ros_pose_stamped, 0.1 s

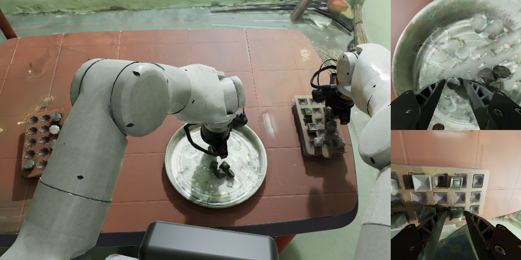R 607 -317 57, 20 -3 -98, 96 19 19, 38. L 455 17 19, 0 0 -100, -91 -41 0, 39. Camera 5 2 856, 51 7 -85, 14 -99 0
right_pose: {position: {x: 0.6070, y: -0.3168, z: 0.0568}, orientation: {x: 0.634, y: 0.767, z: 0.053, w: 0.088}}
right_gripper: {position: 0.0379}
left_pose: {position: {x: 0.4552, y: 0.0165, z: 0.0186}, orientation: {x: 0.841, y: -0.542, z: 0.001, w: 0.000}}
left_gripper: {position: 0.0395}

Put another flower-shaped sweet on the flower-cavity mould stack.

right_pose: {position: {x: 0.6077, y: -0.3174, z: 0.0579}, orientation: {x: 0.634, y: 0.766, z: 0.049, w: 0.092}}
right_gripper: {position: 0.0397}
left_pose: {position: {x: 0.4564, y: 0.0169, z: 0.0179}, orientation: {x: 0.843, y: -0.539, z: 0.001, w: 0.000}}
left_gripper: {position: 0.0000}
